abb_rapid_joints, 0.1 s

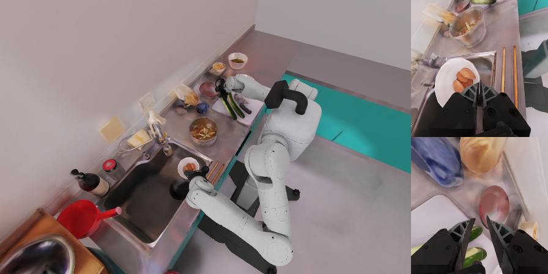R joints -80 -50 82 -102 -47 51 61, 509 -371 88, 59 -21 -78, 56 -58 58, 30. L joints 135 -53 -127 -131 7 2 -71, 271 254 117, 42 -50 -75, -90 -17 -40, 3. Camera 24 552 993, 31 -48 -82, -84 -54 -1
T_ROB_R: MoveAbsJ [-79.5,-50.4,82.5,-102.1,-46.6,50.5,60.7], vmax, fine, tool0;
T_ROB_R: g_MoveTo 30.1;
T_ROB_L: MoveAbsJ [135.5,-53.0,-127.4,-131.4,6.9,1.5,-70.6], vmax, fine, tool0;
T_ROB_L: g_MoveTo 2.9;

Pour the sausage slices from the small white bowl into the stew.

T_ROB_R: g_MoveTo 30.6;
T_ROB_L: MoveAbsJ [124.4,-51.1,-117.3,-129.2,6.6,3.5,-71.0], vmax, fine, tool0;
T_ROB_L: g_MoveTo 0.0;
